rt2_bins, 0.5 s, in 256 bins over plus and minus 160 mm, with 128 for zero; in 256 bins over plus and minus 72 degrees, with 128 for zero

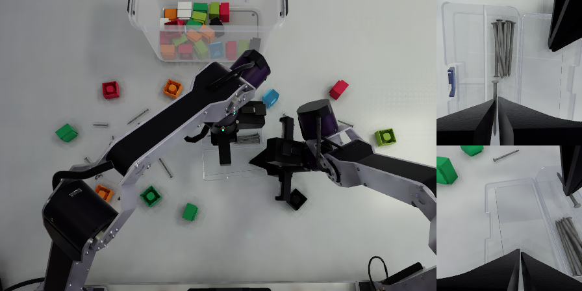R 266 -62 14, 10 69 -72, 99 -12 2, 0. L 324 5 35, 0 -2 -100, -100 -4 0, 2. Camera 119 6 751, 24 1 -97, -3 -100 -2

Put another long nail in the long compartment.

0 127 128 128 128 128 128 254 128 127 123 128 128 128 255
